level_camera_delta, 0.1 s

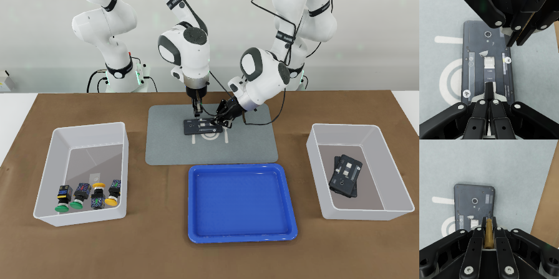R -35 799 701, -1 100 1, -18 -1 98, 11. L 34 827 677, -62 79 4, -7 -11 99, 0. Camera 853, 2 81 58, 100 -2 0

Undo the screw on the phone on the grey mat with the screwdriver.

R497503506501436499489 L501504501500500499500
